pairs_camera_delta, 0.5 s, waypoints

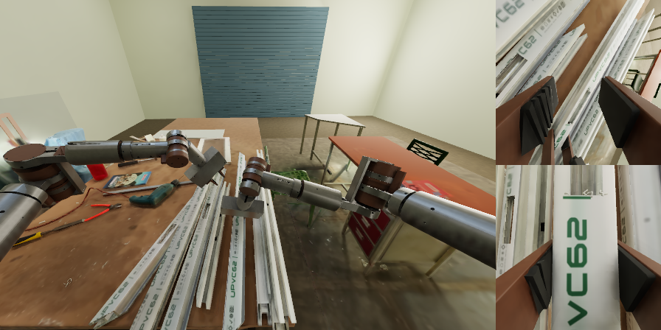R -38 202 687, -15 49 86, 98 15 9, 40. L -128 59 731, 29 48 83, 68 -72 18, 37. Base. Camera 607, 0 -87 -50

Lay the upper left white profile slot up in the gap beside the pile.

R: position x=-9 y=+21 z=+5 rotation rx=+0.2 ry=+5.0 rz=-7.8 grip=-40 | L: position x=-25 y=+1 z=-2 rotation rx=-9.8 ry=-8.0 rz=-1.3 grip=+14 | base forward=+0 left=+0 turn_left=+0.0
